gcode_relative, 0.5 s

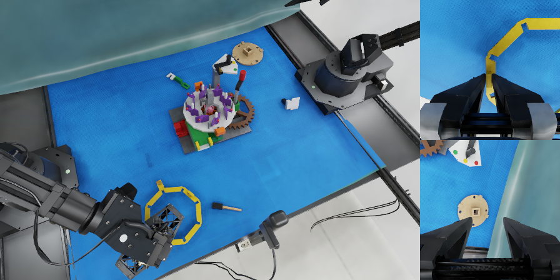R 137 -271 298, 34 48 -81, 81 29 51, 39. L -233 226 44, 23 11 -97, 46 -89 0, 6. Camera -331 135 646, 42 -20 -89, -39 -92 2

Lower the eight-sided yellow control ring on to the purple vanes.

T1 G91 G1 X0.0 Y0.0 Z0.0 A0.0 B0.0 C0.0 S39.9
T2 G91 G1 X22.2 Y-48.6 Z48.8 A0.2 B0.7 C-1.7 S0.0
